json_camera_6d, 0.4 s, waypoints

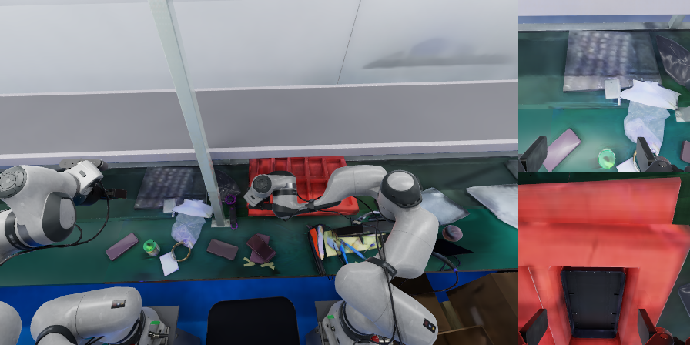R 21 100 1256, 2 17 99, -100 -3 2, 89. L -503 82 847, 2 17 98, 100 -2 -1, 89. Camera 1104, -1 -62 -78
{"right": {"position": [0.021, 0.100, 1.256], "rotation": [-0.034, 0.985, -0.167, -0.999, -0.030, 0.025], "gripper": 0.089}, "left": {"position": [-0.503, 0.082, 0.847], "rotation": [-0.013, -0.984, 0.175, 1.000, -0.016, -0.014], "gripper": 0.089}}

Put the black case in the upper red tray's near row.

{"right": {"position": [0.062, 0.190, 1.142], "rotation": [0.317, 0.925, -0.207, -0.948, 0.309, -0.073], "gripper": 0.089}, "left": {"position": [-0.503, 0.082, 0.847], "rotation": [-0.013, -0.984, 0.175, 1.000, -0.016, -0.014], "gripper": 0.089}}
